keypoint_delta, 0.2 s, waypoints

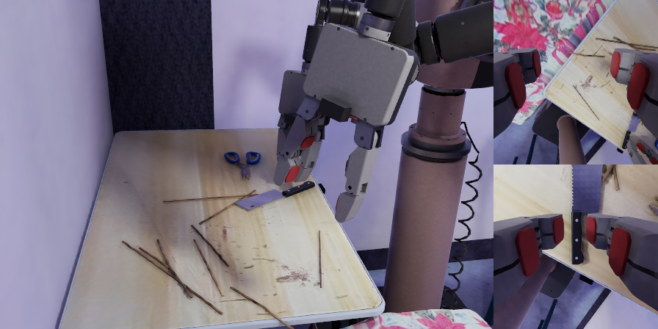R 119 604 1270, -14 98 -12, -60 1 80, 37. L 106 406 777, -28 96 -5, -71 -17 68, 105. Camera 659, 0 41 91, 100 0 0

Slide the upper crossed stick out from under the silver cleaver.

R500503500502500498497500505 L500500500497499503503501497
